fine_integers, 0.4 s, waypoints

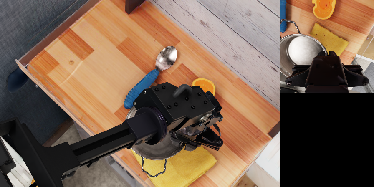R 270 -65 81, 1 -1 -100, 36 -93 1, 8. Camera 99 -138 771, 24 24 -94, 70 -72 0
26997,-6534,8131,30751,5730,108,820

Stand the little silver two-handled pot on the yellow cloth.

26802,-9756,5770,30887,5382,14,0
